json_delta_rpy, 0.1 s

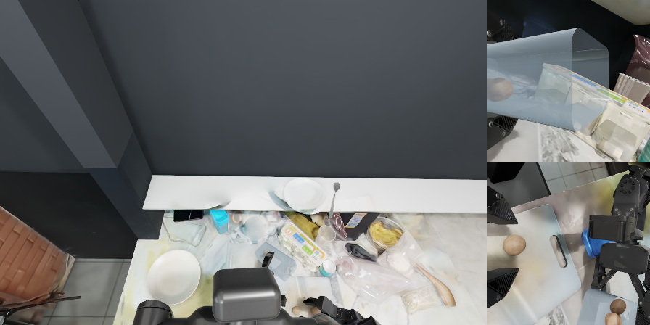R 147 -285 75, 26 56 -79, 91 -42 1, 56. L 373 -167 81, 89 -44 -14, -29 -29 -91, 66. Camera -53 10 1303, 65 -2 -76, 0 -100 3

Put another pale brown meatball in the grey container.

{"right": {"position": {"x": 1.0, "y": 3.8, "z": -7.5}, "grip": 0.55}, "left": {"grip": 0.24}}
